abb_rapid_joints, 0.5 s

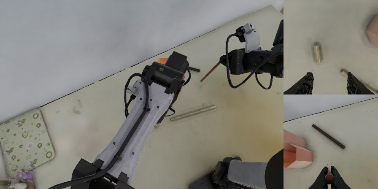R joints -46 83 65 -46 -36 -26, 304 -400 168, 68 15 -72, -10 -95 -29, 6. L joints -55 133 124 -77 -3 -83, 276 -147 88, 8 -3 -100, 46 -89 7, 41. Camera 104 -2 700, 37 -19 -91, -46 -89 0
T_ROB_R: MoveAbsJ [-46.2,83.1,65.3,-45.8,-36.3,-25.6], vmax, fine, tool0;
T_ROB_R: g_MoveTo 6.4;
T_ROB_L: MoveAbsJ [-55.3,132.7,124.0,-77.1,-2.5,-82.8], vmax, fine, tool0;
T_ROB_L: g_MoveTo 40.7;

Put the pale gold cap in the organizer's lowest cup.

T_ROB_R: g_MoveTo 0.0;
T_ROB_L: MoveAbsJ [-53.9,134.1,122.1,-79.0,0.6,-84.7], vmax, fine, tool0;
T_ROB_L: g_MoveTo 41.8;
